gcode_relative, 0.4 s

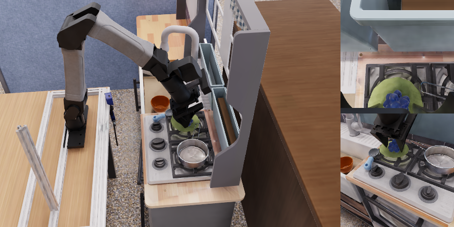R 367 -41 37, 48 0 -88, -1 -100 0, 56. Camera 250 -908 899, 6 72 -69, 100 -9 -1

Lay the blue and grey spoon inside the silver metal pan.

G91 G1 X-18.6 Y5.4 Z35.7 A0.0 B0.6 C2.0 S53.7
